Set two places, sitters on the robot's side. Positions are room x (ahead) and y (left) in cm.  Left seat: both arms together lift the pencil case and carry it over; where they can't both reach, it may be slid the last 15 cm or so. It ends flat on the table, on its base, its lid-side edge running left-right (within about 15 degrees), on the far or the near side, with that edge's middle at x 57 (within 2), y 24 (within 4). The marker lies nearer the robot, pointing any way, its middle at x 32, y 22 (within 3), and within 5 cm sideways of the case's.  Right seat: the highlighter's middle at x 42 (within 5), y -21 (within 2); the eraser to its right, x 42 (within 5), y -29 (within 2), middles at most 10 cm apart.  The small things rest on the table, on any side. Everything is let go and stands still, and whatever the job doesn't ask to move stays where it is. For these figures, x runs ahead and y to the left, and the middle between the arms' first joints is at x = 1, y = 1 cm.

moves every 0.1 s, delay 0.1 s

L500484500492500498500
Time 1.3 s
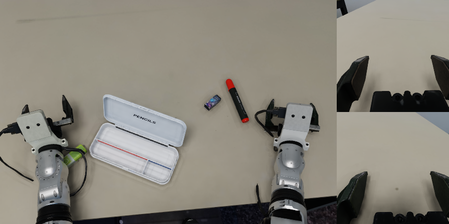C565 R578661333525515596596482478084e550633252 L427654331471504596596499529083e450642243

L500467500485500496500
L508471486483507496500
L515489471485514497500
L513499476491511498500
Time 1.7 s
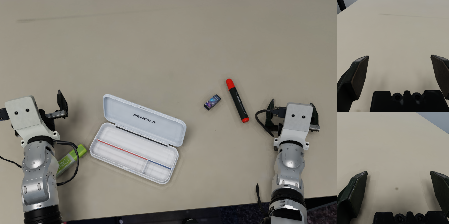C565 R578661333525515596596482478084e550633252 L428646328475519595597500525083e448642240

L515497477493512498460
L516498471491515498460
L511498476493511498460
L512497476493512499470
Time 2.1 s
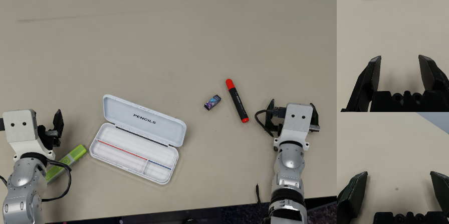C565 R578661333525515596596482478084e550633252 L433646319492530595600500509044e443643233

L514500471491514499482
L516501466488516500494
L519500468487516500500
L520503472486516502500
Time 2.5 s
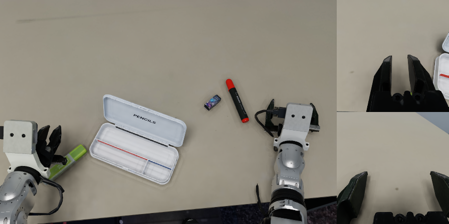C565 R578661333525515596596482478084e550633252 L439646309509541591600500491020e438641228

L521506475485515503500
L513506484489509501500
L514506492489507502500
L513507496489506503500
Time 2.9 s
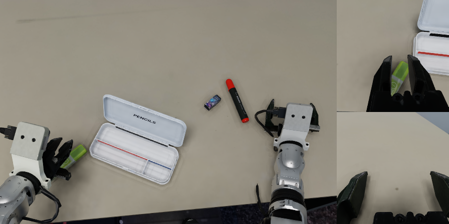C565 R578661333525515596596482478084e550633252 L447647302522554581597500474020e434638229

L513508496488506504500
L510511496488504503500
L507510497490503503500
L504509498491502503500e497493511
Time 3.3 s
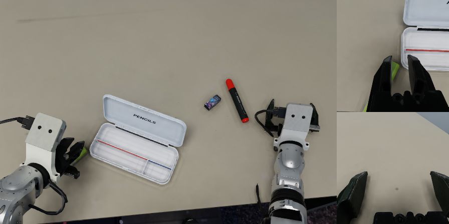C565 R578661333525515596596482478084e550633252 L453648302526563573594500466020e434636236

L504507498492502502500
L505506499493502501500
L505506499493501501500
L503505499494501501500
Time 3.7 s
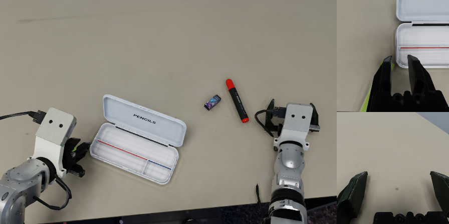C565 R578661333525515596596482478084e550633252 L455650302527569567593500462020e433634240

L502504498496501500500
L499502499
L497500500
L496500501
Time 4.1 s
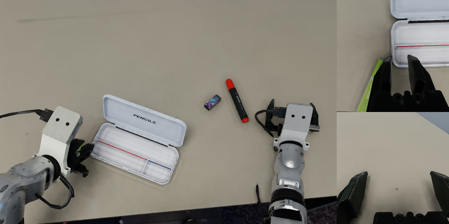C565 R578661333525515596596482478084e550633252 L457651302528572564592500460020e432633242

L496500501
L496500501
L497499501
hold
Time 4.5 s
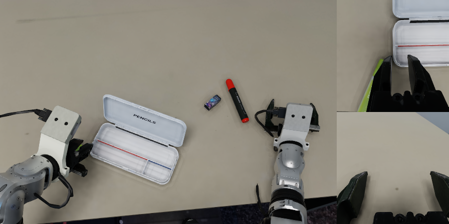C565 R578661333525515596596482478084e550633252 L456651302527572564592500461020e432633242

hold
hold
hold
R500486500493500502500 L502508507
R500471500486500504500 L503515515
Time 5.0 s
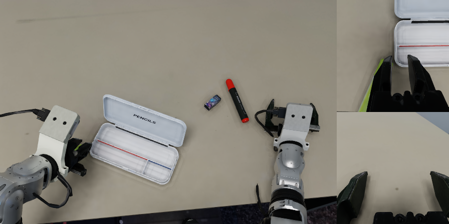C565 R578661333525516595596482478084e551633251 L456651303527572564592499462020e432632242

R498468501488500504500 L503515515
R484473496492497504500 L501515510
R473486486493494505500 L501516505
R467484482494492505500 L500518504
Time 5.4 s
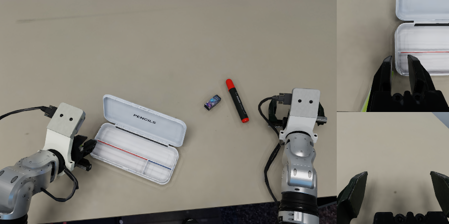C565 R575654331522531592597482483084e554635245 L457657306528572563592498462020e432632242

R464482483495492505460 L500514503e496499496
R464483482495492504460 L500511503e496498497
R464485481495492504460 L501509501
R464488480494492504470 L503506500500500500479
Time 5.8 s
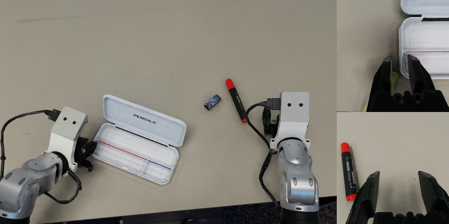C565 R563649324510539591599486495045e555637240 L456662307526572564593499462020e431632240

R464489480493493503483 L501501501500500500479
R465490480493493503494 L500500501500500500493
R463493481492494503500
R462494483493494503500
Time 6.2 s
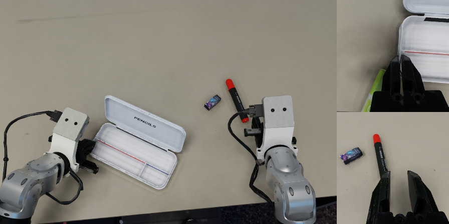C565 R550646317500548588599490505022e553638239 L457662307527572564593499462003e431632240

R463496484492495502500
R463500485491496502500
R462503487491497501500
R460506487491496502500
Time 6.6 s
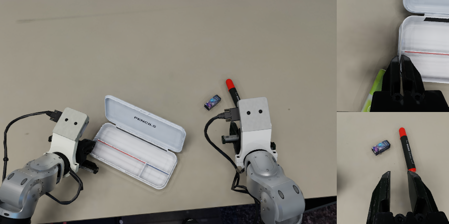C565 R537645311495555583599493511022e546639244 L457662307527572564593499462003e431632240

R456508488490496503500
R455510490490497504500
R456511491490497503500
R461511492491498502500 L502500498500496500498
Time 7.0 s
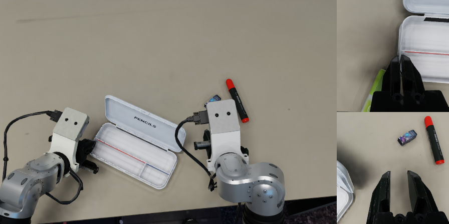C565 R522647307491564576599497514022e540639248 L457662307527572564593499462003e431633240

R466509493492498501500e490498505 L504500496500493500498
R471507495494499501500e499497505 L503500495500491500498
R475505495495499501500 L502500495500492500498
R477504496496499502500 L502500496500494500498
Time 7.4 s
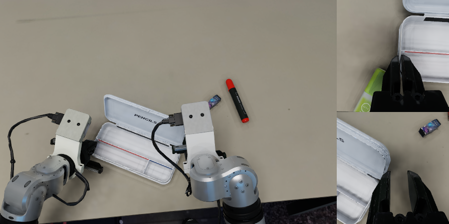C565 R512650305491570571599497515022e536639250 L457662307521572566595500470003e434635239

R484502497497499502500 L502500496499497500498
R491501499 L502500494499492500498
R495499500 L503500492500486500498e518513495
R497499500e510496505 L502500494500489500498e512509495
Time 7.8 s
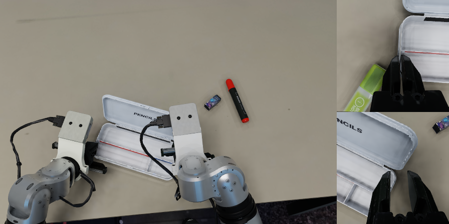C565 R508652304490572568599499516022e536638251 L458662306515572568598500479003e439638239

R498498500e512495505 L501500493500489500498
R496498500 L502500492500486500498
R495498500 L501500493500488500498
L501500492499488501498e512506495
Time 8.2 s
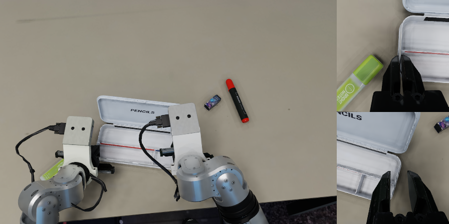C565 R507652303490573568599499516022e538637252 L459662304504572569600499495003e446642238

R502499501 L500500492500485501498e513506493
L504500493500488499498
L504499496500495499498
Re506497502 L503500498
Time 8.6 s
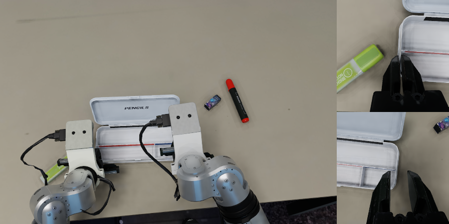C565 R507651304490572568599499516022e539637252 L458662302492572569599500511003e451644236

Re506497502 L503500499
L503500499
L503500499
L503500499
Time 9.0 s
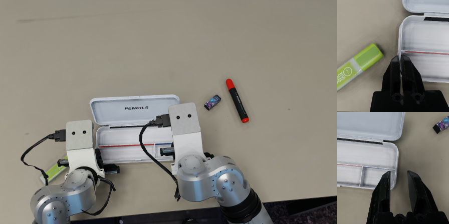C565 R508651304490572568599499516022e540637252 L459662302492572569599500511003e451644236

L503500499
L502499499
L502500500
hold
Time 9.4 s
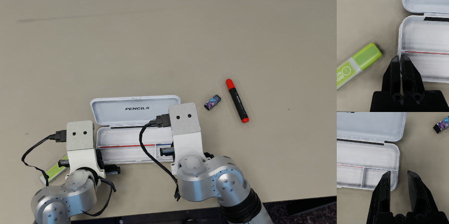C565 R507651304490572568599499516022e540637252 L459662301492572569599500511003e451644236

hold
hold
hold
hold
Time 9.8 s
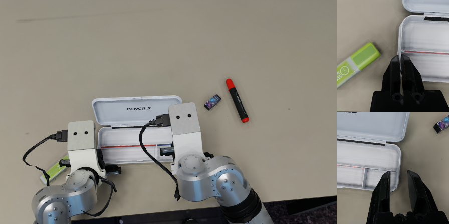C565 R507651304490573568599499516022e540637252 L460662301493572569599500510003e451644236

R500506499500504500500
R501513498500508500500
R503522499500508499500
R503527501501504499500 Le491498500
R502524502 Le489497500
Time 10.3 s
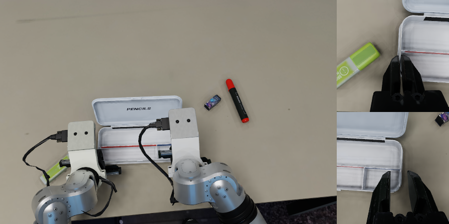C565 R507656303493572568599501510022e539638249 L460662302493572569599500510003e451644236

R503519501
R502511500499501498478
R503507499499501498478
R502505499499501499492
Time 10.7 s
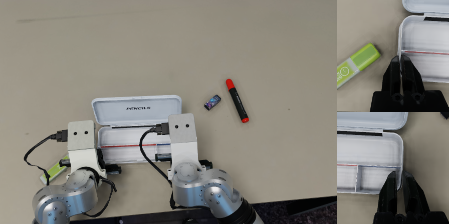C565 R507661304494572569600499509005e540639247 L459662302493572569599500511003e449644236

R500504499
R500504499
R500504498
R501498498 L500494499
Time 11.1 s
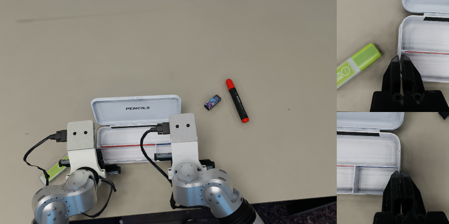C565 R508661304495572569600499509001e540639247 L459662302492572569599500511003e449644236

R501492498 L500488499
R495481501 L495478503
R489471506 L489469508e486488519
R491479505 L491478506e483490513
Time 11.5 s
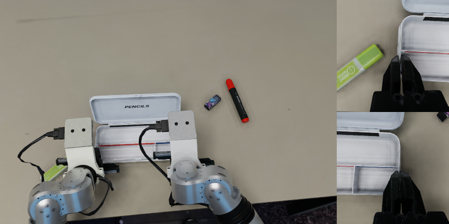C565 R507657304495572569600499508001e538639249 L458658302492572569599500510002e449643238

R496492501 L497491501
hold
R501498500 L500498502
R500498501 L500498502
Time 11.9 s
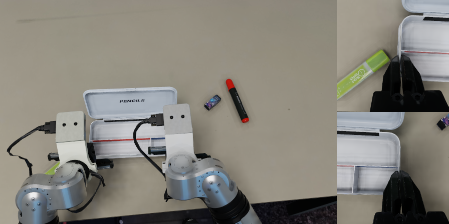C565 R505654305495573568600499509001e536638251 L457654302493573568599500510002e445641241

R500498501 L499498502
R500498501 L499497502
L499498502
L499498501
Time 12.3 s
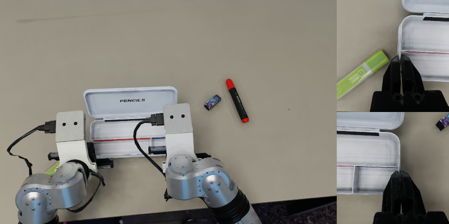C565 R505654305495573569600499508001e536637252 L457654303493573569599500510002e445641241

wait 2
R487500508500497500499 L487499505501497501498
R474500517500495500499 L475500510500495501498
R477502516500496500499 L476501509500496501498
R475504516499496500499 L475502509499495500498e479489500
